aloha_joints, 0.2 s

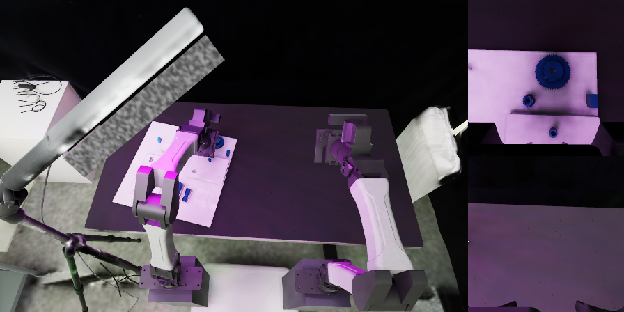R joints 1 73 73 -41 0 0, 343 -243 239, 75 2 -66, 2 -100 0, 73. L joints -12 112 85 -37 0 0, 423 164 74, 44 -8 -90, -20 -98 -1, 36. Camera -105 27 998, 50 3 -87, 3 -100 -2
[-0.202, 1.947, 1.485, -0.652, -0.009, 0.004, 0.48, 0.016, 1.278, 1.267, -0.708, 0.000, -0.003, 0.99]

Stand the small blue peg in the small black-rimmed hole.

[-0.216, 1.971, 1.472, -0.641, -0.006, -0.003, 0.49, 0.016, 1.278, 1.267, -0.708, 0.000, -0.003, 0.99]
